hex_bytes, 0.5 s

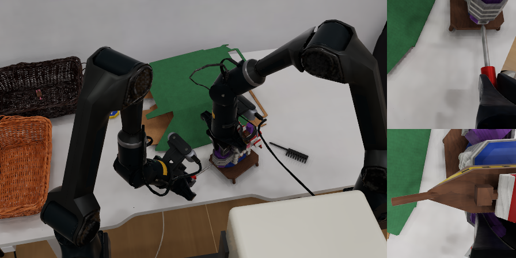R 75 872 659, 0 100 1, 65 0 -76, 17. L -12 914 591, 49 77 41, 64 0 -77, 16. Camera 989, 0 77 64, 100 0 0

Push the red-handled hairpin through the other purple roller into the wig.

800800800800800800FFF85681385E7DE7F180AFFF
